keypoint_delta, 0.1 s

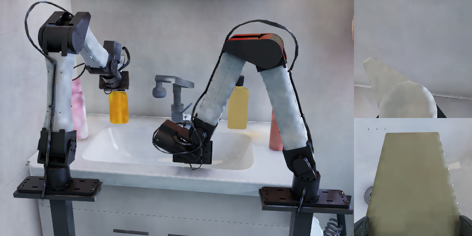R 49 500 1066, 9 40 91, 99 1 -10, 65. L -220 391 1394, 1 51 86, 100 0 -1, 25. Camera 659, 0 35 94, 100 0 0

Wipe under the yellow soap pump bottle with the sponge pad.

R512498494548496499468494504 L501505502475496502525496502
